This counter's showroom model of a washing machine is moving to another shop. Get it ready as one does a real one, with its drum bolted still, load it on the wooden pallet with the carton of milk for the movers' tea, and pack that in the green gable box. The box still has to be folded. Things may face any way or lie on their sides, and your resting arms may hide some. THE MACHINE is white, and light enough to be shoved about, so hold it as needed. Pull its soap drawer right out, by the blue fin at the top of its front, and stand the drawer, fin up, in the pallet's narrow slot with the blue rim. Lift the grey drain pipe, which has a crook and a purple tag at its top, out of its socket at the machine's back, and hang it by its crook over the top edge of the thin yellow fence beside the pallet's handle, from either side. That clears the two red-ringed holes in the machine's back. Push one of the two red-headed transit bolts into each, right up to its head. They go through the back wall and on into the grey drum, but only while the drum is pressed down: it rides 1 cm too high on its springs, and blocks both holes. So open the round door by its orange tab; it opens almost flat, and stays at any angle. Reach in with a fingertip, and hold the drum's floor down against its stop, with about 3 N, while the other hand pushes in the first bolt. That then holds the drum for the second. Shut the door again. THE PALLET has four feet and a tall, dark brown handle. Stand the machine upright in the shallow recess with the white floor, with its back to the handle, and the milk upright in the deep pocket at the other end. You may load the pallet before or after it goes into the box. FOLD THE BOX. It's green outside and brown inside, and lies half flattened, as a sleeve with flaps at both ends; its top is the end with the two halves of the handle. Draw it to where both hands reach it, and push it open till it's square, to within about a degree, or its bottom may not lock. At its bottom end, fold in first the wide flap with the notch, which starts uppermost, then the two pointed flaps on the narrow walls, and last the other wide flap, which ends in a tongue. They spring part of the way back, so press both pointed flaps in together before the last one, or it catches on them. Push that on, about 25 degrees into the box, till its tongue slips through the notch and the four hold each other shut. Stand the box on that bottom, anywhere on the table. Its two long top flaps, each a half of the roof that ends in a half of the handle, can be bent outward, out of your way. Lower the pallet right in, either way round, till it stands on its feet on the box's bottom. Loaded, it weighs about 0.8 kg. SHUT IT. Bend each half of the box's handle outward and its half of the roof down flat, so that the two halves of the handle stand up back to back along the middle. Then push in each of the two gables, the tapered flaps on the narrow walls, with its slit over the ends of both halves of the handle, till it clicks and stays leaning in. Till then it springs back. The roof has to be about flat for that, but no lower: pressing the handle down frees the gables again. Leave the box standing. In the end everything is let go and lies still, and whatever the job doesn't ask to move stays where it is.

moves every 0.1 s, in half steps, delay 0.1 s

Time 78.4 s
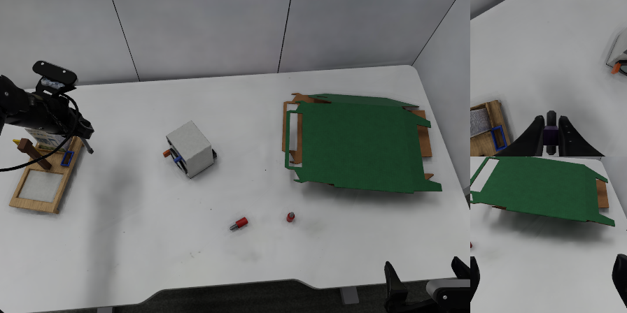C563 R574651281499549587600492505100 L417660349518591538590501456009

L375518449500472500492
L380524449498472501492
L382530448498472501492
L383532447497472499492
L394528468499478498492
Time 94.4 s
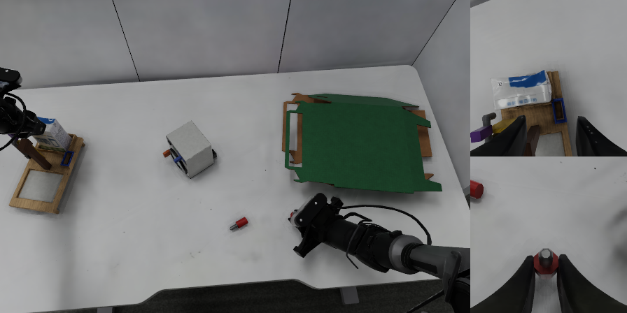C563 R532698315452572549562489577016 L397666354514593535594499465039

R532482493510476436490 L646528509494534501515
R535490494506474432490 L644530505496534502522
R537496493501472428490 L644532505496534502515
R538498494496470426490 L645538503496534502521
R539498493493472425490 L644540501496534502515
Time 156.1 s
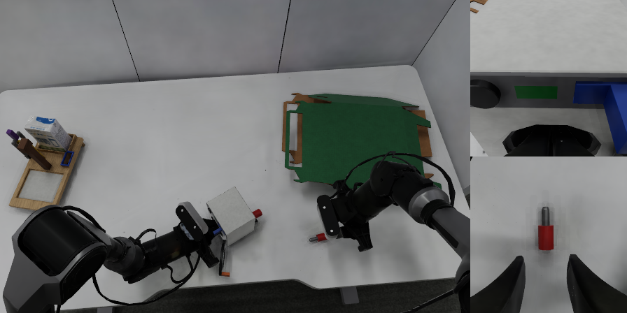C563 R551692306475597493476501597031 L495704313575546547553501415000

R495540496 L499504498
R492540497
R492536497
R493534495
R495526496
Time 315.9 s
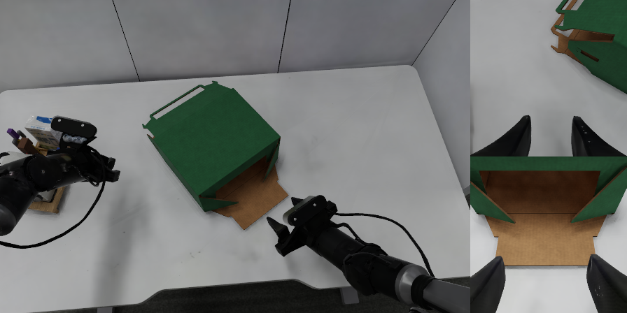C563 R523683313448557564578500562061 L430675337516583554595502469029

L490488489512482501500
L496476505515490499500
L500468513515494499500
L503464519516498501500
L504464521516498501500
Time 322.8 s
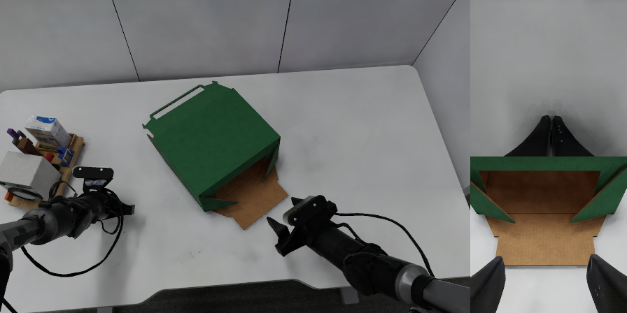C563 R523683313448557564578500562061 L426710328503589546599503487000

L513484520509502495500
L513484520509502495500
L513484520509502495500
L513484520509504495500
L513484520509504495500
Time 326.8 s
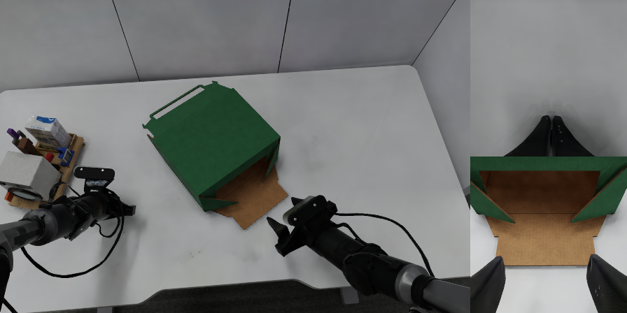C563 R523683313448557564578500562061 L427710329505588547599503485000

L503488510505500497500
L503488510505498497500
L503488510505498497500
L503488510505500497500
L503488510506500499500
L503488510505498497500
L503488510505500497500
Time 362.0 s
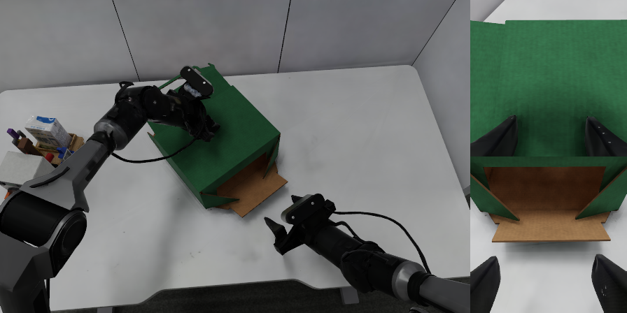C563 R521684316449558564578500563076 L485678366546581537562501422050

R470516547493500495522 L500506500
R472520546491498496516 L498508501
R472524541494498496509 L498508501
R474526538 L498510501
R476524532 L498508501
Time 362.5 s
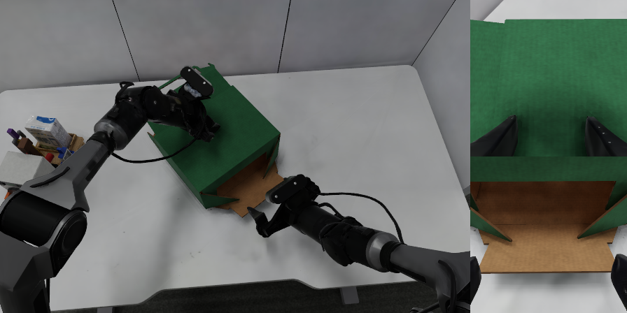C563 R516687324450562561578501563098 L485678366546581537562501422050

R476520532 L498508501
R481512528 L498508501
R483506524 L498506501
R488502517 L498508501
R492498511 L499506498
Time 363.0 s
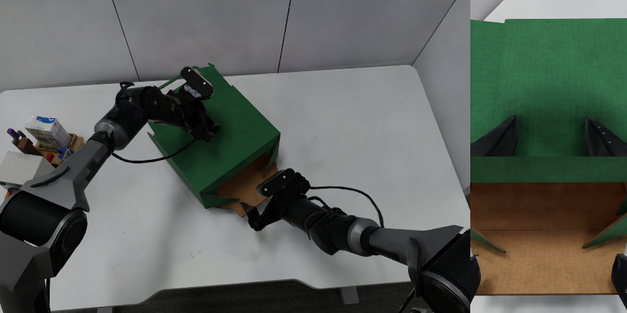C563 R512692328450563560577501563098 L485678366546581537562501422050

R496498509 L499506498
R497496508 L499506498
R496496506 L499506498
R496496506 L499506498
R496496506 L499506498
R496496506 L499506498
R496496506 L499506498
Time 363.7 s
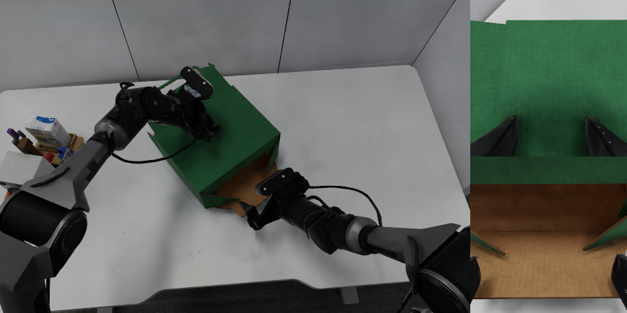C563 R512692328450563560577501563098 L485678366546580538562501422050

R496498506 L499506498
R498498505 L499506498
L498506496
L499504498
L499506498
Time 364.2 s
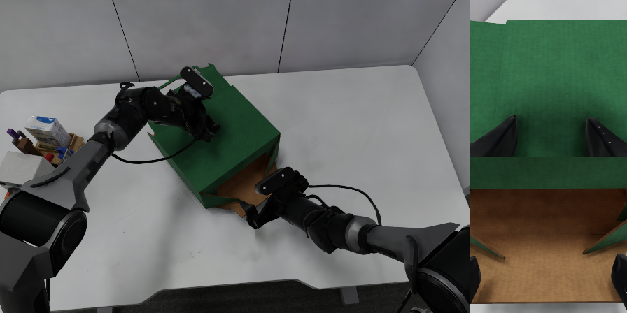C563 R512691329450562560577501563098 L485678366546580538563501422050

L499506498
L499504498
L499504498
L499506498
L499506498
L500506500
L502508499
L503508501
R493508508 L504510503
R488516515 L504510503
R479524524 L502508504
R474526529 L502508504
R472522532 L502510504
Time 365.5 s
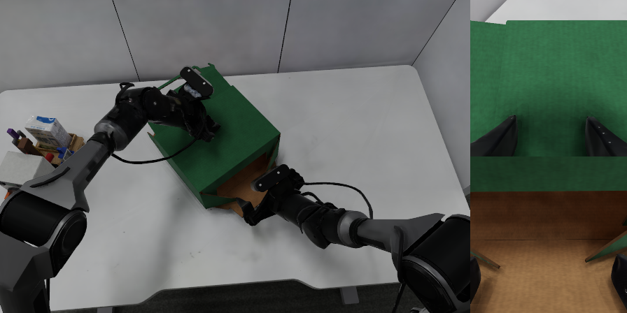C563 R509695332450563560578501563098 L485678366546580538563501422050

R472516532 L502510504
R472512530 L501510502
R475514526 L503510501
R480514522 L502510499
R481512516 L502510499
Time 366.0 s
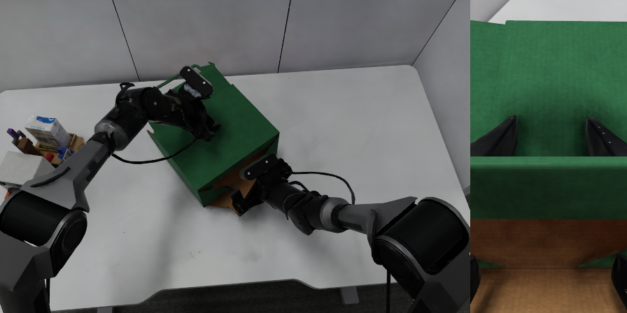C563 R504696340449560562578501563098 L485678367546580539563502422050

R486512512 L502510499
R486510512 L502510499
R487506509 L502510499
R490502507 L502508499
R493500504 L502508499
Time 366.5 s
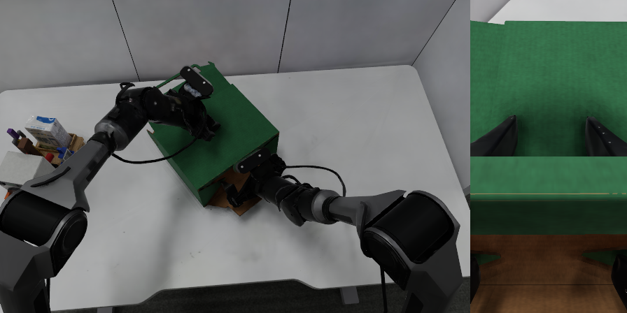C563 R501698343450562561578501563098 L485678367546580539563502422050

R494500501 L502508499
R495500498 L501508497
R496500497 L501508497
R501498493 L501508497
R507498487 L501508497
R513498478 L501508497
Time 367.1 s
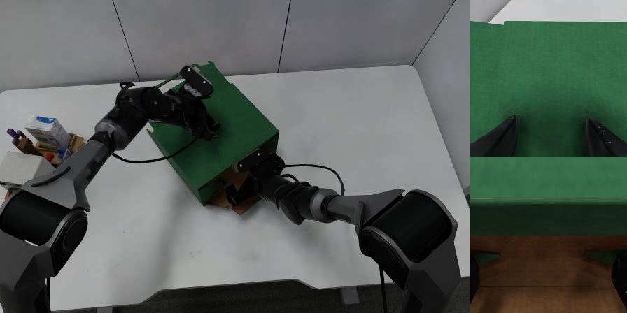C563 R501698343450562560578501563098 L485678367546580539563502422050

R519496470 L501508497
R519492468 L501508497
R520488469 L501508497
R527478461 L501508497
R535468453 L500506496
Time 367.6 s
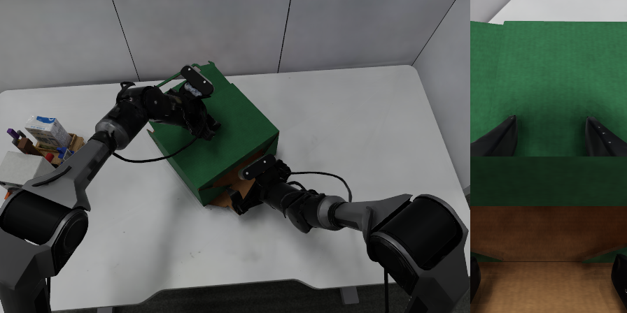C563 R505698338451563560578501563098 L485678367546580539563501422050

R543460442 L500506496
R547454438 L501506497
R551456433503500501484 L501506497
R558460428504500503484 L500506496
R558468428504500503476 L501506497
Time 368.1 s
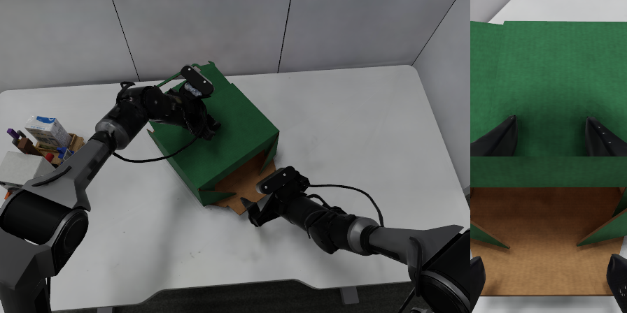C563 R513689328450560562578501563088 L485678367546580539563501422050

R553472433505500504483 L501506497
R540478446504500503485 L501506497
R531482460504500503492 L500506496
R519490475 L500506496
R512498483 L499506498
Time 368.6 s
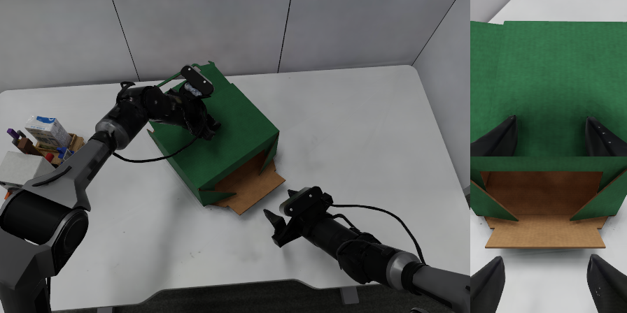C563 R521683317448556564578500563061 L485678367546580539563501422050

R508504489 L501506497
R506504490 L500506496
R506504490 L501506497
R506506490 L501506497
R506506490 L498506496
R506504490 L500506496
R506504490 L501506497
R506504490 L501506497
R506504490 L500506496
R506506490 L501506497
R506506490 L501506497
R507506492 L501506497
R505504493 L502506499
R504504491 L502506499
R504504491 L504506498
R504506491 L502506499
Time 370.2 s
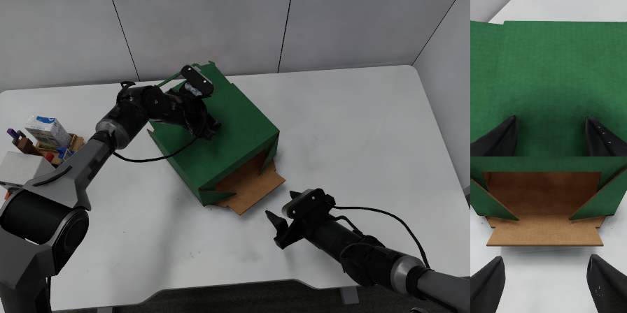C563 R522683317448556565578500563061 L485678368546580539563501422050

R504506491 L504506500
R504504491 L504506500
R504504491 L504506500
R504504491 L502508499
R504504491 L502508499
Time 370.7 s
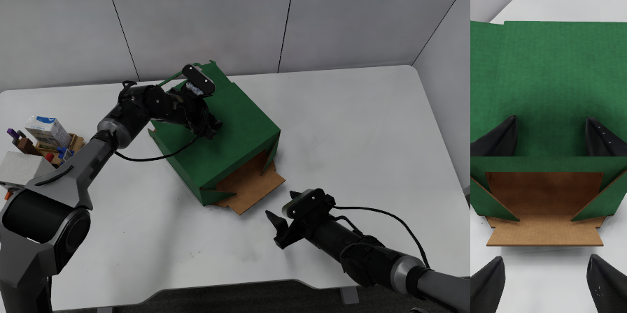C563 R522683317448556565578500563061 L486678368546580539563501422050

R504506491 L502508499
R504506491 L504508498
R504504491 L502508499
R504504491 L501508497
R504504491 L501508497
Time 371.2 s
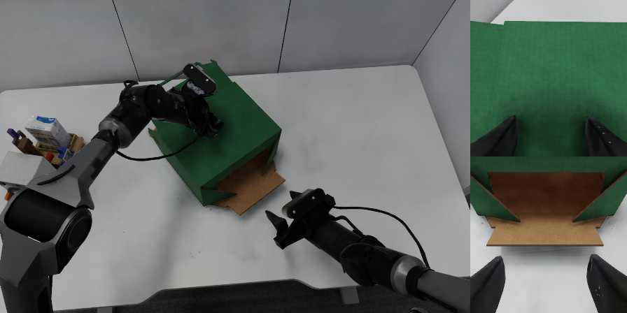C563 R522683317448556565578500563061 L486678368546580539563501422050

R504506491 L500508496
R504506491 L498508496
R504504491 L500508496
R504504491 L500508496
R504504494 L498508496
R504504494 L498508496
R504504494 L498508496
R504504494 L500508496
R504504494 L500508496
R504504494 L498508496
R504504494 L500508496
R504504494 L500508496
R502502495 L500508496
L500508496
L500508496
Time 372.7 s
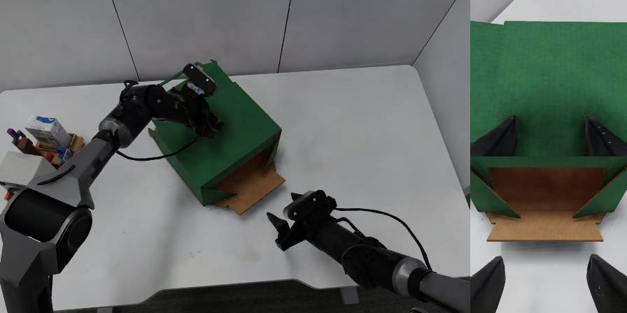C563 R523683316448557564578500563061 L487678369546580539563501422050

L499508498
L499506498
L499506498
L499506498
L499506498
L499506498
L499506498
L499506498
R497516504496500497500 L498506496
R494530505492500493500 L498506496
R489550510486500489500 L498506496
R485560514484502486500 L498506496
R483562520484502486500 L497506495
R481560521485500488500 L497506495
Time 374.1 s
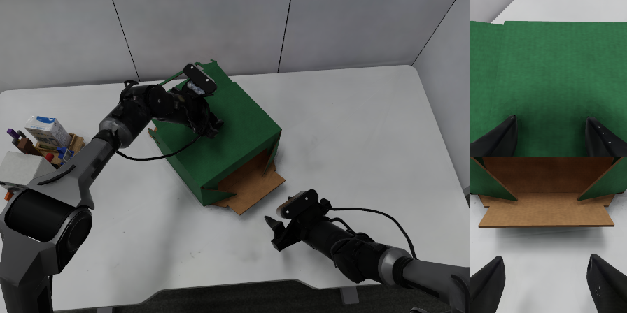C563 R522691317452565559579501562061 L487678369546580539563501422050

R480548523489500492500 L498506496
R479536524495500494500 L498506496
R482524522 L497506495
R483516520 L498506496
R488506515 L498506496
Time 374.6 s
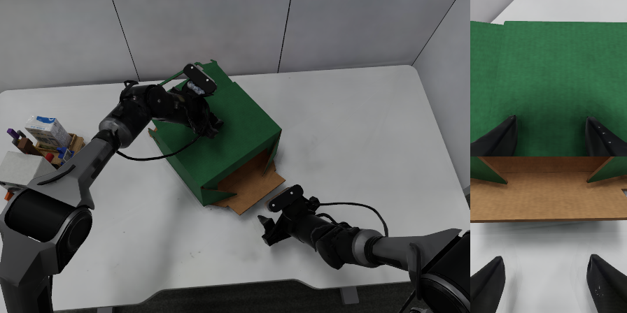C563 R519700320457572555579501561061 L487678369546580539563501422050

R491500513 L497506495
R492498511 L498506496
R492498511 L498506496
R492498511 L497506495
R492498511 L498506496
R494498510 L498506496
R494498510 L497506495
R494498510 L497506495
R494500510 L498506496
R494498510 L497506495
R495498507 L497506495
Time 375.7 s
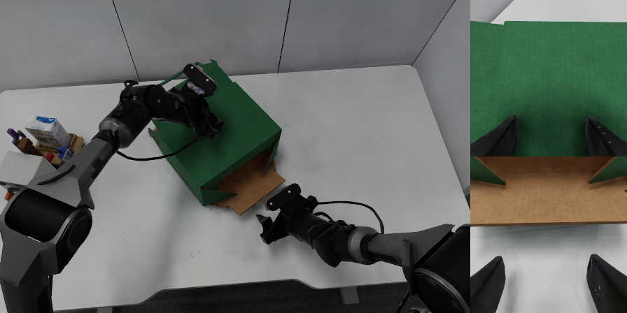C563 R518701321457572555579501561061 L487678369546580539563501422050

R495498507 L498506496
R495498507 L497506495
R495498507 L497506495
R495498507 L498506496
R495498507 L498506496
R496498506 L497506495
R496500506 L497506495
R496500505 L498506496
R496500505 L497506495
R497498504 L497506495
R497498504 L498506496
R497498504 L497506495
R497498504 L497506495
R497498504 L498506496
R497498504 L497506495
L497506495
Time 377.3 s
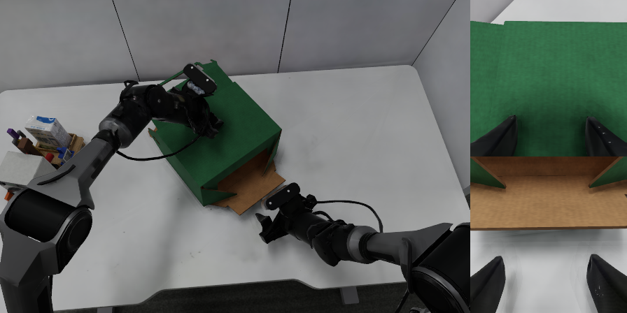C563 R518700321457571555579500562061 L487678369546580539563501422050

L498506496
L498506496
L497506495
R490500512 L498506496
R480496523 L498506496
R475492531 L497506495
R475494531500500500500 L498506496
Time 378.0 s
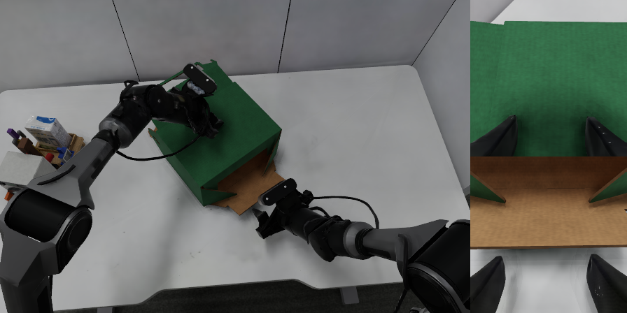C563 R515699325456570556579500562061 L487678369546580539563501422050

R480486526501498502500 L498506496
R480474526505498506500 L497506495
R476464528509500509500 L498506496
R472460534512500510500 L498506496
R468462539514500511500 L497506495
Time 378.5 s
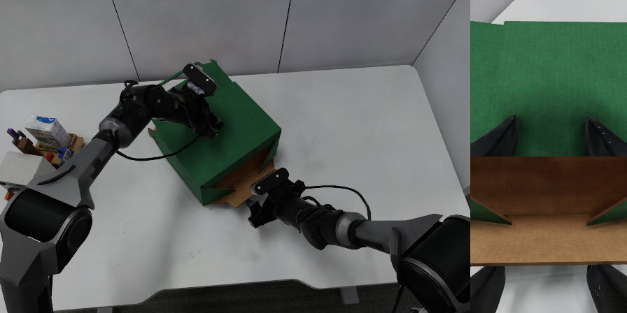C563 R511697329454568557579501562061 L486678369546580539563501422050

R467464541517500512500 L497506495
R466472544518500513500 L498506496
R465474547518500513500 L497506495
R464480548519500515500 L497506495
R463484546516500514500 L498506496
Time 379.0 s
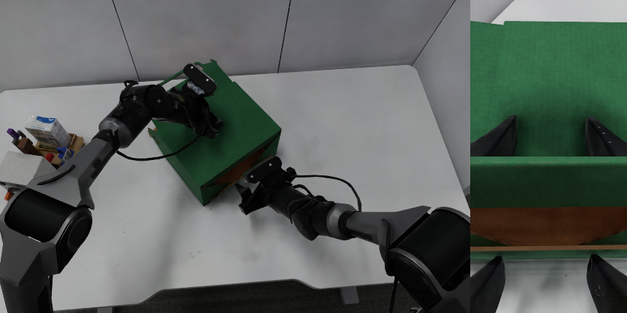C563 R505693337450559563579500562061 L486678369546580539563501422050

R473488531513500512500 L497506495
R479490524506500508500 L497506495
R479492524503500505500 L498506496
R481492521 L498506496
R482494518 L498506496
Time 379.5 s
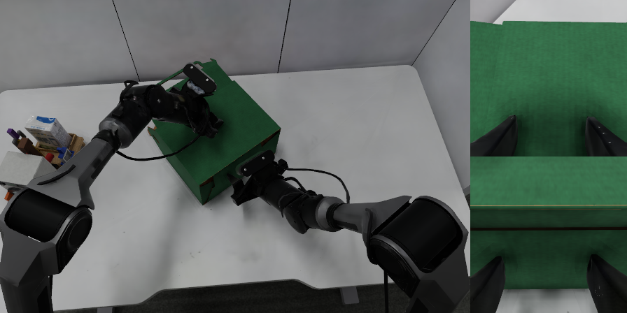C563 R501693343448554566579500562061 L486678369546579540563502423050

R484496517 L499506494
R484498517 L499506494
R486498516 L499506494
R485500514 L499506494
R486500516 L499506494
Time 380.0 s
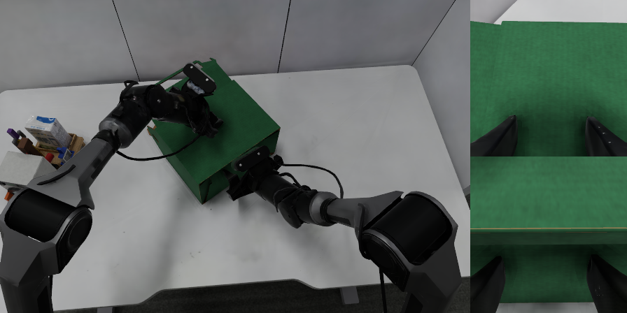C563 R498694346447553567579500562061 L486678369546579540563502423050

R488498513 L499506494
R491496509 L499504494
R494496505 L499506494
R495494503 L499506494
R495494503 L499506494
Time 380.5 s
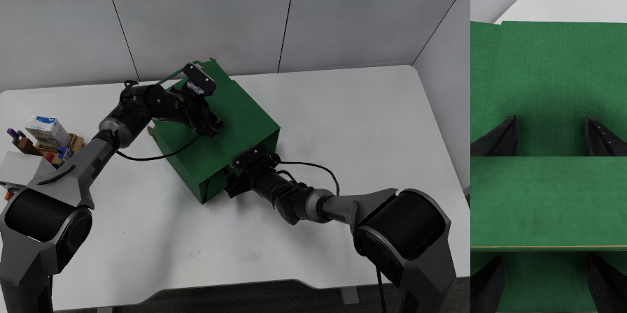C563 R497694347447553566579500562061 L486678369546579540563502423050

R495494503 L499506494
R496494505 L499506494
R496494505 L499506494
R496494505 L499506494
R495494503 L499506494
R495494503 L499506494
R496494502 L499506494
R497494504 L499504494
R497494504 L499506494
R505488493 L499506494
R513482482 L499506494
R528480463 L497506495
R539480449497500499500 L499506494
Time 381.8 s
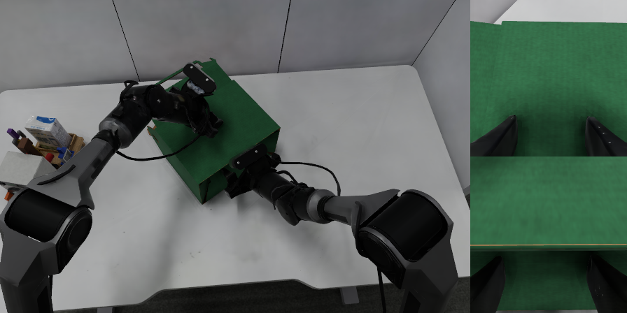C563 R499693345447553566579501562061 L486678369546579540563502423050

R553474433 L499506494
R561468422501500502500 L499506494
R567468415500500500500 L499504494
R568470414 L499506494
R566474417496500497500 L499506494
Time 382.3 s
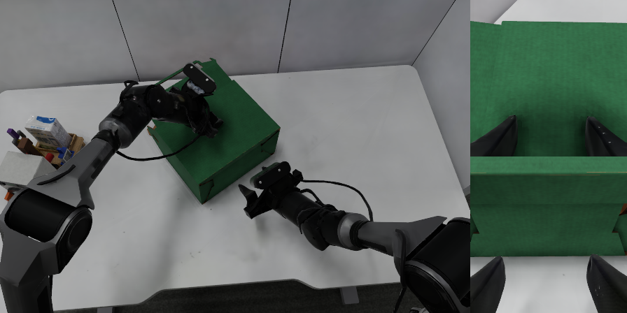C563 R509687332448553566579500562061 L486678369546579540563502423050

R563482421494500496500 L499506494
R551492436491500496500 L499506494
R542500450491500496500 L499504494
R526504467494500496500 L499506494
R516506478 L499506494
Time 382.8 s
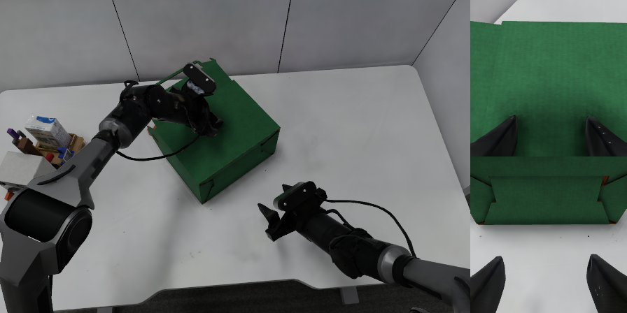C563 R519682320448555565578501562061 L486678369546579540563502423050

R512506487 L499506494
R508506489 L499506494
R508508489 L499506494
R508508489 L499504494
R509506491 L499506494
R509508491 L499506494
R508508489 L499506494
R508508489 L499506494
R508508489 L499504494
R509508491 L499506494
R509506491 L499506494
R510478493 L500502496
R513450495497504499500 L501498497
R515412499 L502494499
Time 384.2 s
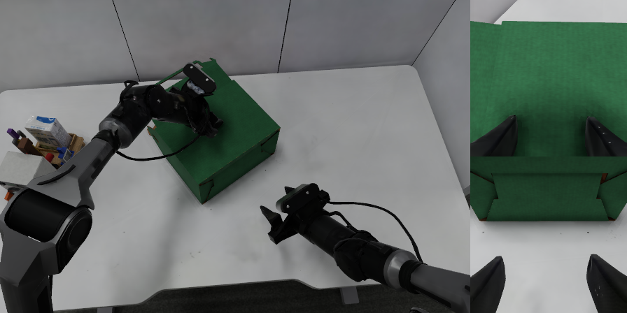C563 R519680319448555565578501562061 L486678369546579540563502423050

R514388502496504502500 L502490499
R516378496495502503500 L502490499
R521376492492502502500 L502492499
R521376485489496501500 L502490499
R519378479487494500500 L502490499
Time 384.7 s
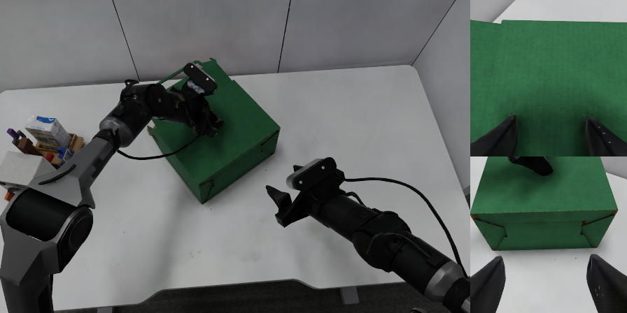C563 R521655321448554566579503561061 L486678369546580539564502423050

R511378468488484499500 L502490499
R507378461489478501500 L502490499
R505378453496466500500 L502490499
R501378445500460500500 L502490499
R498386443506454499500 L502490499
